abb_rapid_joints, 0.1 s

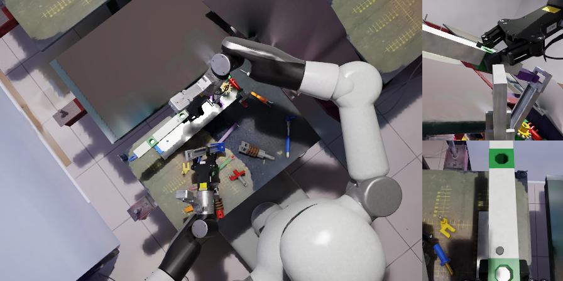R joints 104 26 -104 -63 65 23 61, 515 27 207, -2 70 -71, 100 2 0, 28. L joints -64 61 113 -127 -78 -35 26, 391 46 113, 78 -61 -13, -51 -74 45, 20. Camera 329 67 1302, 6 -5 -100, -63 -77 0
T_ROB_R: MoveAbsJ [103.7,25.9,-103.7,-63.5,65.0,22.6,61.1], vmax, fine, tool0;
T_ROB_R: g_MoveTo 28.3;
T_ROB_L: MoveAbsJ [-64.2,60.7,112.9,-126.8,-78.2,-34.8,26.1], vmax, fine, tool0;
T_ROB_L: g_MoveTo 20.0;

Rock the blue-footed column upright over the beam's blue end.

T_ROB_R: MoveAbsJ [104.0,26.0,-104.0,-63.3,64.5,22.7,61.7], vmax, fine, tool0;
T_ROB_R: g_MoveTo 0.0;
T_ROB_L: MoveAbsJ [-64.3,60.6,112.9,-126.8,-78.2,-34.9,26.0], vmax, fine, tool0;
T_ROB_L: g_MoveTo 0.0;
